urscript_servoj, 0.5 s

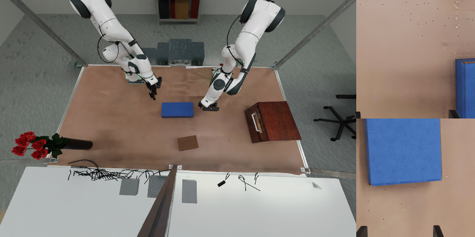R joints 31 -11 13 -153 -22 159 -25, 364 -201 201, 34 9 -93, 94 -4 34, 71. L joints 5 6 -34 -129 5 132 -32, 461 267 187, 1 0 -100, -1 -100 0, 88. Camera 854 35 1063, -31 -2 -95, -2 100 -1
servoj([0.5357, -0.1933, 0.2230, -2.6644, -0.3900, 2.7777, -0.4451]) # right
rq_move(51) # right
servoj([0.0925, 0.1101, -0.6008, -2.2495, 0.0822, 2.3045, -0.5571]) # left
rq_move(2) # left

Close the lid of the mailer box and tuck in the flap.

servoj([0.5357, -0.1857, 0.2230, -2.6551, -0.3900, 2.7777, -0.4451]) # right
rq_move(54) # right
servoj([0.0909, 0.1271, -0.6014, -2.2358, 0.0858, 2.3014, -0.5596]) # left
rq_move(0) # left
